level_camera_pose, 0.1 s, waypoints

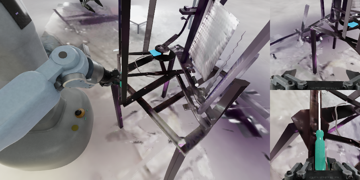R -64 447 458, 38 75 54, 86 -50 10, 29. L -225 304 964, 78 57 -24, -30 2 -95, 104. Camera 1026, 0 74 67, 100 0 0
R484612364538575554586450510029 L444576491578557476470502405104

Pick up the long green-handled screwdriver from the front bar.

R485613364538574555586450508028
